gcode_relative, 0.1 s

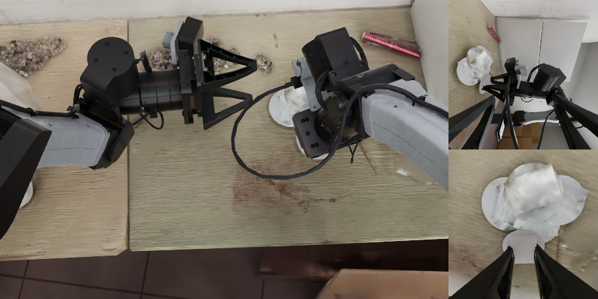R 336 -173 23, 20 6 -98, 34 -94 1, 34. L 367 -51 138, 11 -99 -1, 2 -1 100, 93. Camera -1 -12 839, 36 -1 -93, 0 -100 1

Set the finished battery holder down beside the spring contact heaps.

T1 G91 G1 X1.1 Y0.2 Z11.2 A0.2 B-0.5 C0.0 S23.6
T2 G91 G1 X0.0 Y0.0 Z0.0 A0.0 B0.0 C0.0 S92.3
